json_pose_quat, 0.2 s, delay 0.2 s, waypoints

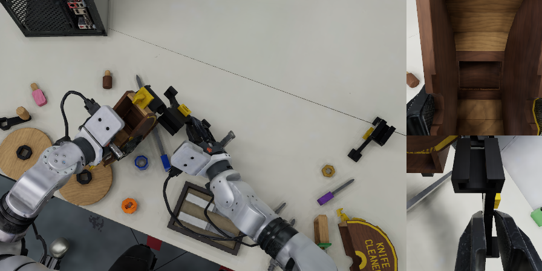R 369 90 100, 64 73 -23, 67 -39 63, 8. L 314 204 113, 77 -28 -58, -43 -90 -13, 62. Camera 105 -38 942, 28 11 -95, 37 -93 0
{"right": {"position": [0.369, 0.090, 0.100], "rotation": [0.045, -0.559, -0.549, -0.620], "gripper": 0.008}, "left": {"position": [0.314, 0.204, 0.113], "rotation": [0.046, 0.859, -0.224, 0.457], "gripper": 0.062}}

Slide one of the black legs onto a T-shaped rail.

{"right": {"position": [0.372, 0.091, 0.105], "rotation": [0.041, -0.558, -0.546, -0.624], "gripper": 0.000}, "left": {"position": [0.318, 0.216, 0.118], "rotation": [0.014, 0.858, -0.217, 0.464], "gripper": 0.022}}
